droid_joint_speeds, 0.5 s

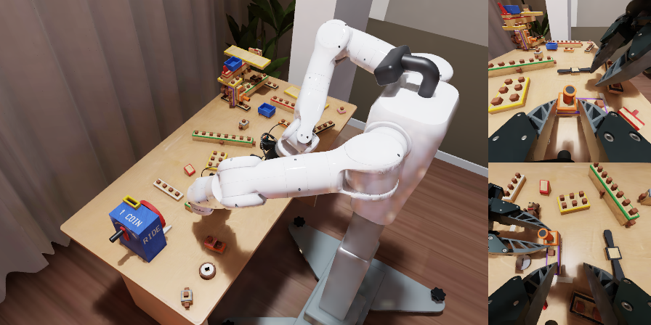R joints 8 -82 -44 -109 153 -25 -53, 387 17 65, 51 5 -86, 8 -100 -1, 44. L joints 9 -53 48 -67 -78 -33 -39, 442 77 45, 8 -87 -49, -100 -8 -2, 31. Camera -79 816 1036, 39 -58 -71, -83 -56 0

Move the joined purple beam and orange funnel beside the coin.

[0.00, 0.00, 0.00, 0.00, 0.00, 0.00, -0.01, 0.45, 0.16, -0.03, -0.10, 0.17, 0.02, -0.05, -0.07, 1.00]
